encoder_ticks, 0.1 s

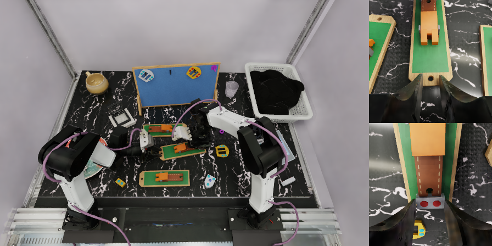R joints 30 114 78 -50 -14 -71, 312 -113 28, -5 25 -97, 98 20 0, 37. L joints -19 107 26 50 56 27, 272 70 25, 18 -94 -29, -98 -18 -1, 22. Camera -124 -21 889, 54 -2 -84, 0 -100 2
2392,3340,2930,1484,1887,1244,37,1829,3268,2343,2622,2684,2351,22

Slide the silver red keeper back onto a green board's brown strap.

2395,3343,2931,1484,1888,1251,26,1825,3274,2344,2591,2664,2354,22
